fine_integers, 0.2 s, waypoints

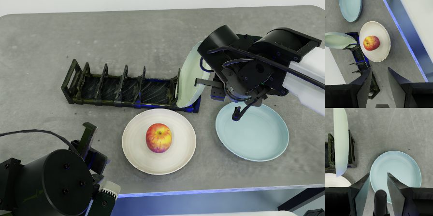R 298 -184 178, 51 -21 -83, -28 -96 6, 29. L 116 90 212, 52 -35 -78, -66 42 -62, 28. Camera -44 -7 610, 58 -2 -82, -4 -100 0
29806,-18354,17788,28512,-3861,8445,2884,11567,9028,21164,-12991,23756,-8428,2848

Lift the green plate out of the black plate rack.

31144,-17609,19008,26996,-3586,9030,3010,11584,9012,21178,-13004,23756,-8440,2972
